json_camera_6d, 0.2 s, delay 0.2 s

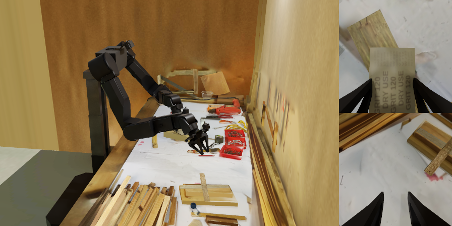R 166 181 1548, 47 85 -23, -73 23 -64, 37. L 66 89 1921, 24 97 -1, -80 19 -56, 59. Camera 807, 0 -94 -34
{"right": {"position": [0.166, 0.181, 1.548], "rotation": [0.495, -0.469, -0.732, -0.729, 0.234, -0.643], "gripper": 0.037}, "left": {"position": [0.066, 0.089, 1.921], "rotation": [0.544, -0.147, -0.826, -0.803, 0.194, -0.563], "gripper": 0.059}}

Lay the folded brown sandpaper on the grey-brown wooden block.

{"right": {"position": [0.166, 0.181, 1.548], "rotation": [0.495, -0.469, -0.732, -0.729, 0.234, -0.643], "gripper": 0.038}, "left": {"position": [0.071, 0.090, 1.919], "rotation": [0.537, -0.155, -0.829, -0.805, 0.199, -0.559], "gripper": 0.054}}
